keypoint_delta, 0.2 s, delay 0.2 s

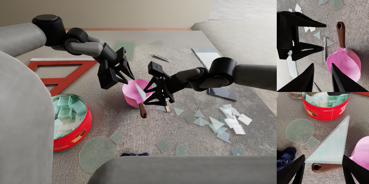R 31 375 341, -81 59 1, 1 0 100, 56. L -31 302 355, 59 81 1, -81 59 -8, 26. Base. Camera 603, 0 72 70, 100 0 0

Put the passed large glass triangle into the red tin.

R498499498500499505499499494 L501502499497502500504496501
